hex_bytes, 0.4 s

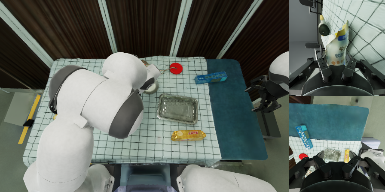R 466 590 251, -17 99 -1, 2 -1 -100, 85. L -176 800 298, -72 50 -48, 41 87 28, 66. Camera 865, -1 91 42, 100 1 0

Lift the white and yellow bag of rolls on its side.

80080080080080080001180380180380580C80B005
